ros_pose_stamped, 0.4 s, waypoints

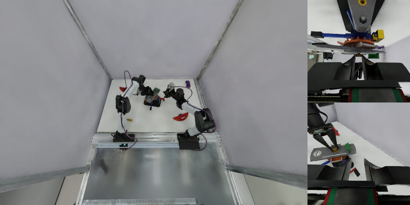R 419 -105 200, 77 62 -14, 63 -77 12, 42. L 407 29 158, -4 -50 -87, 100 -9 0, 20. Camera -146 2 970, 49 1 -87, -1 -100 -2
right_pose: {position: {x: 0.4187, y: -0.1052, z: 0.2001}, orientation: {x: -0.698, y: -0.292, z: -0.629, w: 0.179}}
right_gripper: {position: 0.0419}
left_pose: {position: {x: 0.4071, y: 0.0292, z: 0.1578}, orientation: {x: 0.714, y: 0.650, z: -0.190, w: 0.176}}
left_gripper: {position: 0.0199}

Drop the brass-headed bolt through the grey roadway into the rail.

right_pose: {position: {x: 0.4187, y: -0.1052, z: 0.2003}, orientation: {x: -0.698, y: -0.292, z: -0.629, w: 0.179}}
right_gripper: {position: 0.0413}
left_pose: {position: {x: 0.4071, y: 0.0304, z: 0.1601}, orientation: {x: 0.712, y: 0.652, z: -0.188, w: 0.180}}
left_gripper: {position: 0.0000}
